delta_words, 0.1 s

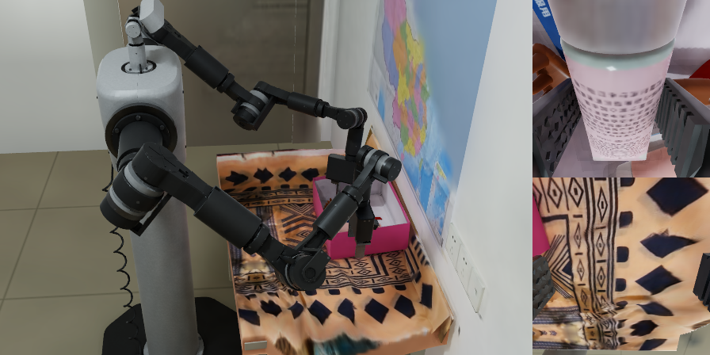R 246 1127 1329, 0 100 0, 11 0 -99, 80. L 259 1237 1679, -11 96 -26, 92 0 -40, 43. Camera 1310, 0 56 83, 100 0 0

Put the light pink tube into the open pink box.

R right 0 L down 4 away 2 tipaway 0 open 14
